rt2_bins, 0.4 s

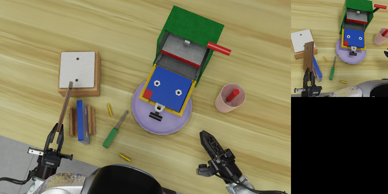R 226 -131 182, 63 78 0, 0 0 -100, 28. L 125 240 189, 98 5 18, -11 94 33, 9. Camera 73 -18 978, 25 8 -97, 31 -95 0

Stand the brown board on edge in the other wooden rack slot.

0 128 128 128 128 128 128 165 108 125 100 77 174 174 255
